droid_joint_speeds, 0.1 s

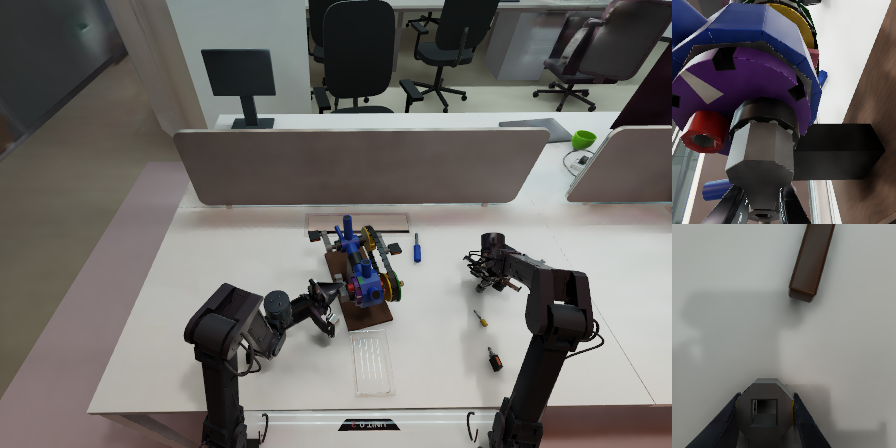R joints -7 113 73 -22 18 33, 444 -417 14, 35 -35 -87, -71 -71 0, 32. L joints -21 107 26 81 36 90, 347 54 126, 53 -84 -4, -5 2 -100, 17. Camera -120 72 890, 67 0 -74, -1 -100 0

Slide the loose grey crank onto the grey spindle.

[0.00, -0.04, 0.02, -0.06, 0.00, 0.00, 1.00, 0.00, -0.02, 0.01, -0.03, 0.00, 0.00, 1.00]
